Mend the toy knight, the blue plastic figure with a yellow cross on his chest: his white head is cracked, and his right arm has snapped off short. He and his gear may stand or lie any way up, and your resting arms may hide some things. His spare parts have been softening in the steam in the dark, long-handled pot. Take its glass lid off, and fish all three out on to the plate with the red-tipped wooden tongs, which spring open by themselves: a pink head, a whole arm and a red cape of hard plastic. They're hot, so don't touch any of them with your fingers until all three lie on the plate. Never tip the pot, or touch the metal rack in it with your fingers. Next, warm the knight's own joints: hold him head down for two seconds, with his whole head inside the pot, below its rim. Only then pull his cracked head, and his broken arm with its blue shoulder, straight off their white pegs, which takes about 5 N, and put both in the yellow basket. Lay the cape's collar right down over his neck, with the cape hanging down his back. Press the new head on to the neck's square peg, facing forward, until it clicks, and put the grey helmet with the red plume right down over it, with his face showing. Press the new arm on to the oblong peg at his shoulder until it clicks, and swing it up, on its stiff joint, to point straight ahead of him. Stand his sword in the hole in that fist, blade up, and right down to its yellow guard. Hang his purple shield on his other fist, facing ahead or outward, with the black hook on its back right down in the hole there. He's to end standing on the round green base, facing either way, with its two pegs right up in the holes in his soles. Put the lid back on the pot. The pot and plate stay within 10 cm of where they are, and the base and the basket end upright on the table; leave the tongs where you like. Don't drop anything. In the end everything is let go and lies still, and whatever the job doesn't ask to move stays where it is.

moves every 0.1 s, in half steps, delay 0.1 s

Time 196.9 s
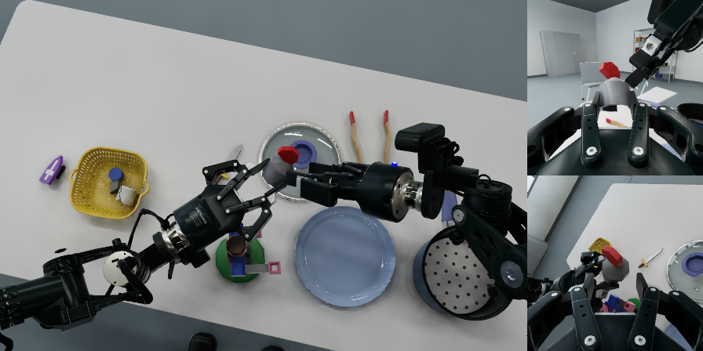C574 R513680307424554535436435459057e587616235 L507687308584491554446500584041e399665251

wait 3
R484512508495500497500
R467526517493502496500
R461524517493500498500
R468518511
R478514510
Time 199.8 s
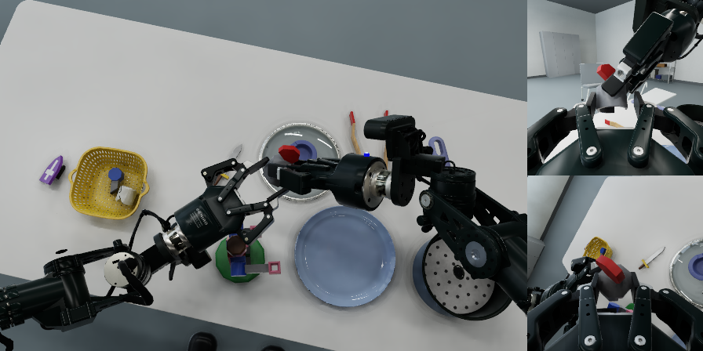C574 R506686311425558533434435463041e581619241 L507686308584491553446500584053e399665251

L499502502
hold
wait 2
L477502485
L457504472
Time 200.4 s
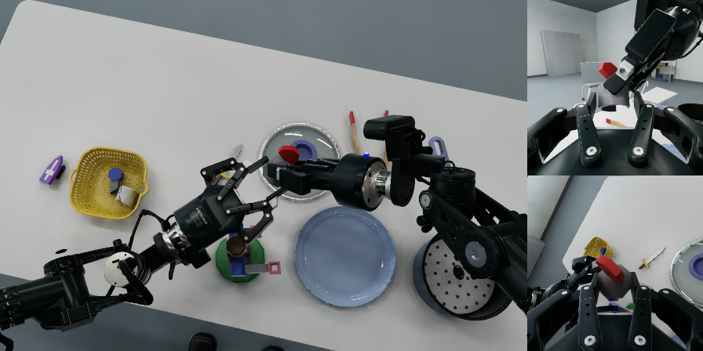C574 R506686311425558533434435463041e581619241 L506687308584491554446500584053e398664251

L428486478490498501500
L411464490481496499500
R483500474513492486490 L422430525474494496500
R465500445528484472490 L441412553470492496500
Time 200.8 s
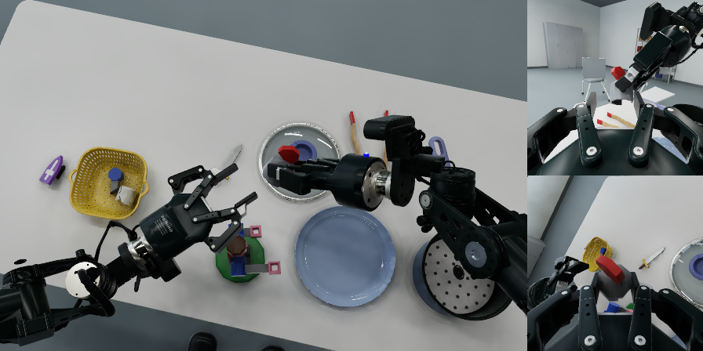C574 R505686310426558533433437461041e581618241 L493682305583496556444510582053e386657248

R447488415540474463490 L466392567472492495500
R440484404546470455490 L478396572472492497500
R435502401546470455490 L484414556481494497500
R436524405545470457490 L484432541487496497500
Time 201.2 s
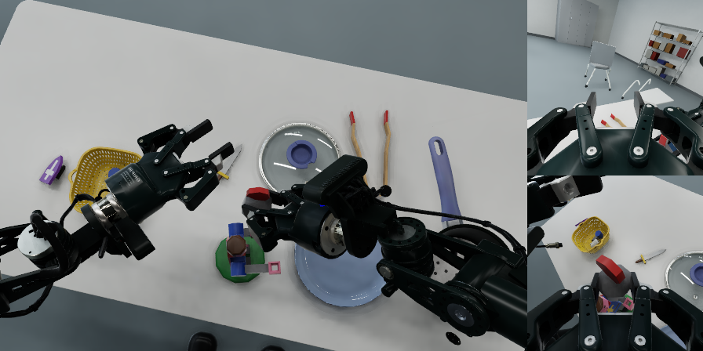C574 R495686295439568541428473436041e581611240 L486664318579507561440530574053e379644251

R455544431528478472490e461516533 L489466521494498500500
R473550460511488487490e472534526 L496482507
R492536486
R496514491
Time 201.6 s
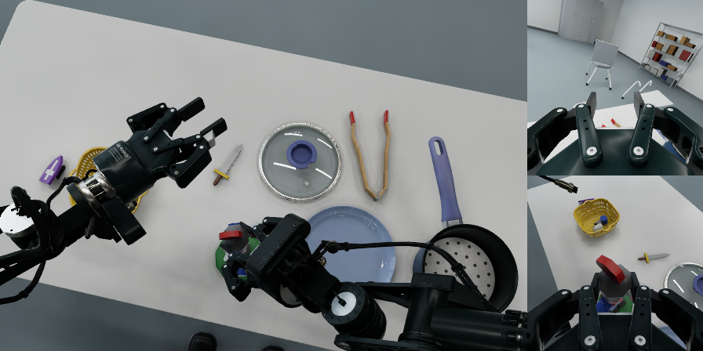C574 R488693283445570546434498425041e575611245 L484658322578509562439534572053e378640253

hold
hold
R502502501501498502490
R505504503501494504490
R507514504
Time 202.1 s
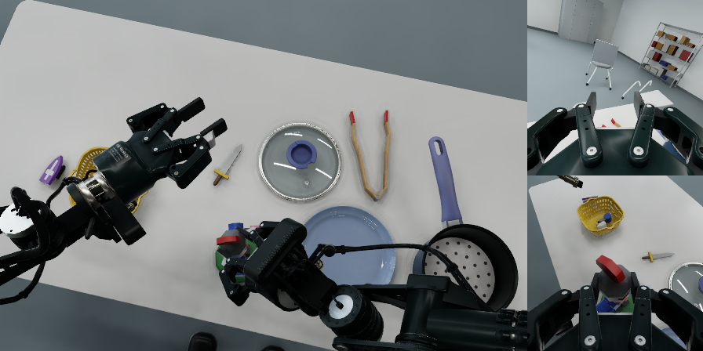C574 R487694282444570544436497423041e574612245 L484658322578509562439533572053e378640252

R505520505
R502526499
R499526498
R499522498
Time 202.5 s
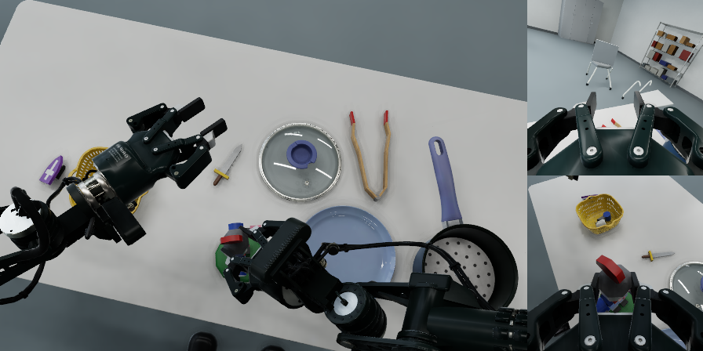C574 R488698283443569544436497423041e575615245 L484658322578509562439533572053e378640252

R500518500
R500516500
R500516500
R498516499
